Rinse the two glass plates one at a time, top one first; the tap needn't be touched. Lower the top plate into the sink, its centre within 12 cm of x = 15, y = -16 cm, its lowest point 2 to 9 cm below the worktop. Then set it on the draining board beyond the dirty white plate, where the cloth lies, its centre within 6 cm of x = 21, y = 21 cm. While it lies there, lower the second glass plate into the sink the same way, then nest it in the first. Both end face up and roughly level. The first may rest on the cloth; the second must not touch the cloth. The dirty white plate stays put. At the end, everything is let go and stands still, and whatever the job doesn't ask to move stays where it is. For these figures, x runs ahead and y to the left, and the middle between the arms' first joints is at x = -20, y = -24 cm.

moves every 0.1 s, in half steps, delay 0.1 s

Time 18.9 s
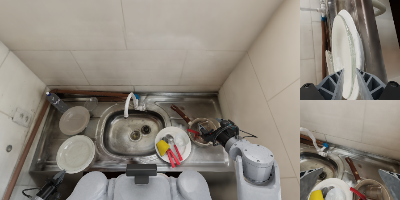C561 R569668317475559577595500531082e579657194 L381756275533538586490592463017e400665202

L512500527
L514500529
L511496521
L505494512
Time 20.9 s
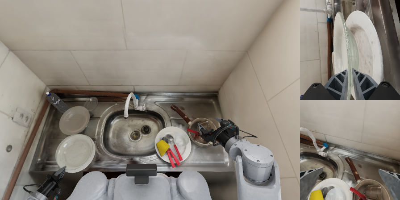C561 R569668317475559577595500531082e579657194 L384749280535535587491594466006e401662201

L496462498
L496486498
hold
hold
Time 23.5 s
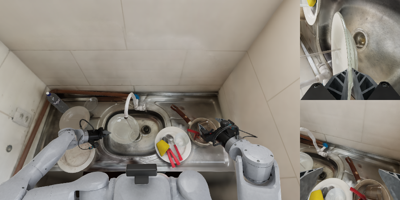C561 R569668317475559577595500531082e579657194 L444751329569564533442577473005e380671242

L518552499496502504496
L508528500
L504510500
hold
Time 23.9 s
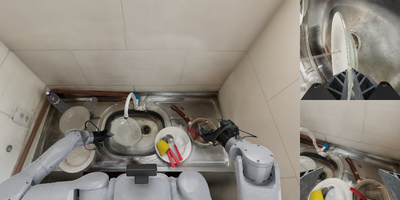C561 R569668317475559577595500531082e579657194 L447760329568567531439575472005e378677245

hold
L494478502502500496496
L488452501502500494496
L462422502504494492496
L446402505506490492496
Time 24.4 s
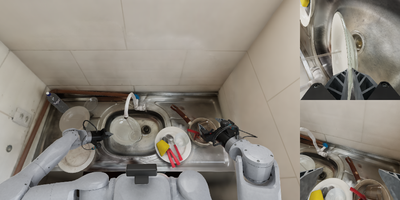C561 R569668317475559577595500531082e579657194 L444751329571562532444578473005e380671241

L407434506506476496496
L379468509506462498496
L364490504502456500496
L366488504502458498496
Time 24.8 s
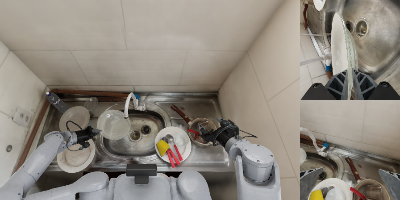C561 R569668317475559577595500531082e579657194 L427741330566559547452581466005e384660234

L366488504502458498496
L366486504502456498496
L367488506502458498496
L367492506502458496496
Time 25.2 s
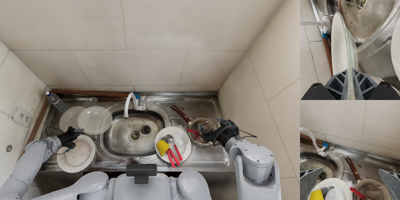C561 R569668317475559577595500531082e579657194 L397738331548556567469583454005e388656229

L369500510503460486496
L371510514503462478496e477536513
L401528514503472482496e473546516
L429536510503480486496
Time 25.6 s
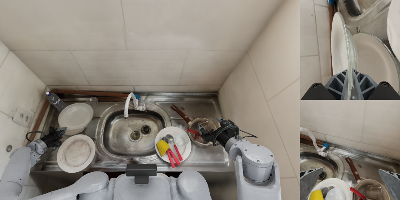C561 R569668317475559577595500531082e579657194 L375739334536550579489586450005e386658230

L468540506500490492496
L488544503
L502528500
L500510500
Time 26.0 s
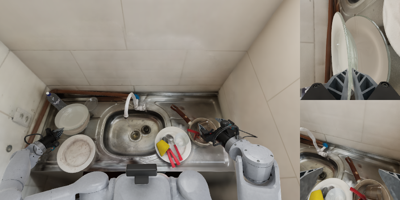C561 R569668317475559577595500531082e579657194 L369746335534548581496587450005e383664233

hold
hold
L498512502
L498526502
L502530498
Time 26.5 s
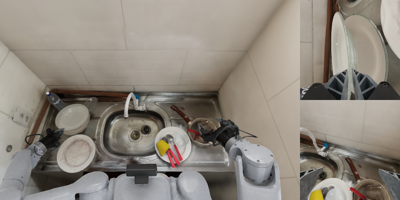C561 R569668317475559577595500531082e579657194 L369748335533548581496587450005e382665234

L504524498
L502512500
L500506500
L500504498
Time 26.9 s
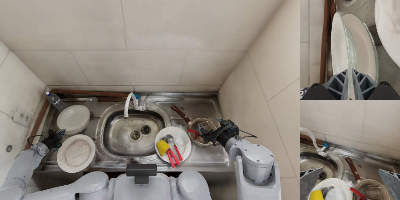C561 R569668317475559577595500531082e579657194 L369751335533548581496587451005e382667235

L500504498
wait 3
L502508496492502502514
L500512494484504505514
L500508496482504507511
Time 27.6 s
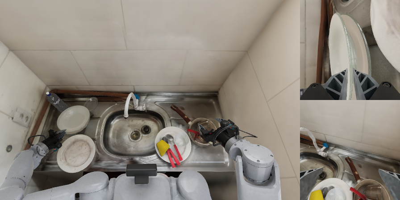C561 R569668317475559577595500531082e579657194 L370754334534552579495584447012e382667235

L498506496482502507500
L500512494482502507500
L500518492484504507500
L497512486490502505500
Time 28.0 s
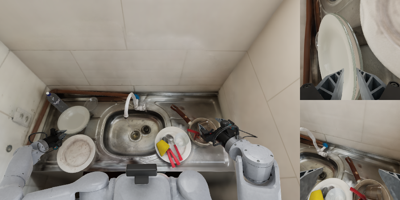C561 R569668317475559577595500531082e579657194 L369757332533564570490576436018e382665236

L495506482494500502500
L490490469494500504500
L486480461494500506500
L489446457497500514500
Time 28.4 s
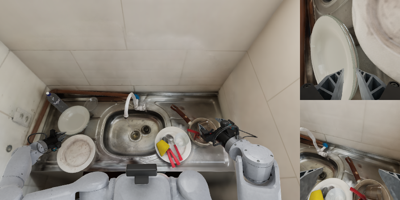C561 R569668317475559577595500531082e579657194 L368756329532567567488573432018e384662234

L495420454501500520500
L496422462503500518500
L498438472503500514500
L499470486502500508500
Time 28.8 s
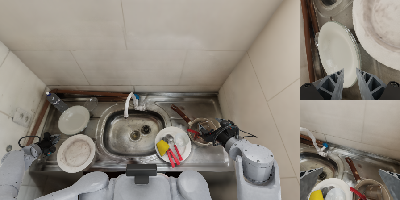C561 R569668317475559577595500531082e579657194 L367743321524570567480571433018e391652227

L498488494
hold
hold
hold
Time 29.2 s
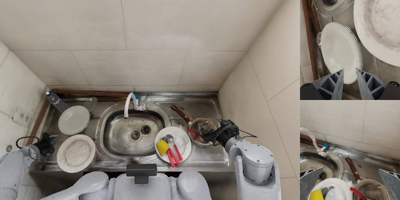C561 R569668317475559577595500531082e579657194 L367740320523570568479571433018e393649225

hold
hold
hold
hold
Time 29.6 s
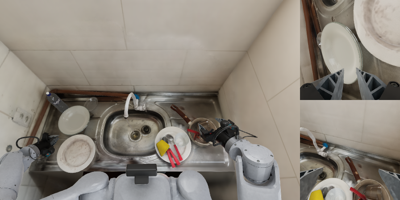C561 R569668317475559577595500531082e579657194 L367740320523570568478571433018e393649225

hold
hold
hold
hold
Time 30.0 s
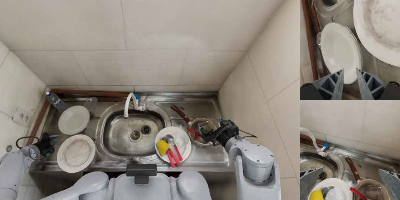C561 R569668317475559577595500531082e579657194 L367740319522570568478571433018e393649225

hold
hold
hold
hold
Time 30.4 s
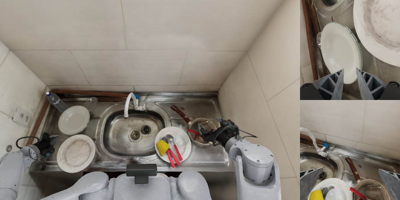C561 R569668317475559577595500531082e579657194 L367740319522570568478571433018e393649225

done
